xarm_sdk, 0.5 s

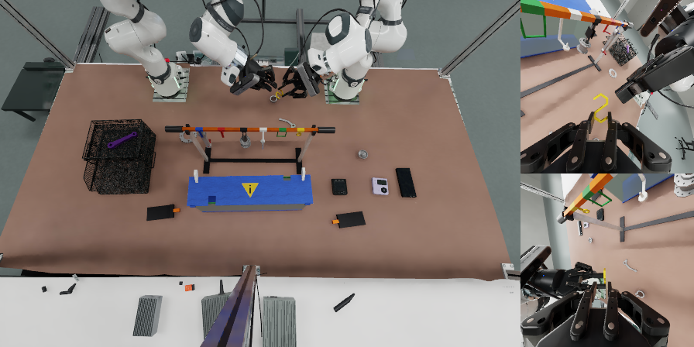R 258 72 340, -3 70 -72, -4 -72 -70, 27. L 244 122 297, -1 -71 -70, -61 -55 57, 31. Camera 868 27 1050, -31 0 -95, -1 100 0
right.set_servo_cartesian([258.1, 72.4, 340.0, -135.8, 3.1, -0.4])
right.set_gripper_position(256)
left.set_servo_cartesian([243.6, 121.8, 296.6, 140.9, -25.2, -28.6])
left.set_gripper_position(296)

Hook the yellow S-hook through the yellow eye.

right.set_servo_cartesian([262.2, 60.0, 342.8, -134.8, 1.8, -1.7])
right.set_gripper_position(260)
left.set_gripper_position(0)
